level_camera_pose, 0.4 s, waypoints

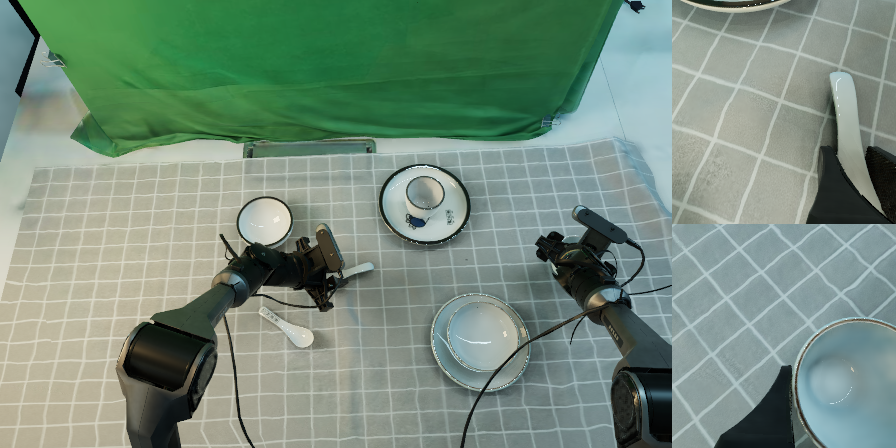R 422 905 366, 35 82 45, 79 0 -62, 72. L -16 945 349, 61 77 21, 33 0 -94, 24. Camera 971, -2 90 44, 100 2 0
R605726342535582545579500438072 L496736337561577521533500406024

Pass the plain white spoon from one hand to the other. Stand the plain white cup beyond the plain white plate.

R606717341536581545578500438031 L496727337561576521533500406000
